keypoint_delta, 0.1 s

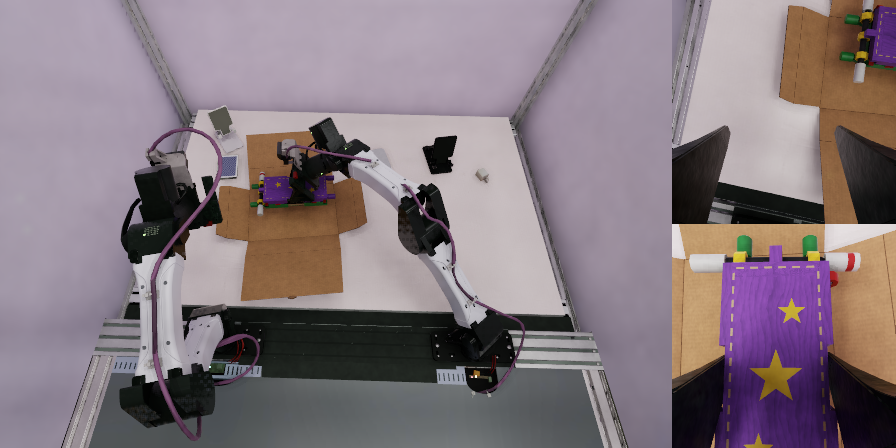R -121 845 599, -85 53 -5, -6 0 100, 75. L -317 700 431, -15 63 76, 98 -1 19, 86. Camera 930, 0 87 49, 100 0 0

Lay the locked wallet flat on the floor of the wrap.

R495509493497494531498494449 L500500500504500500496500499
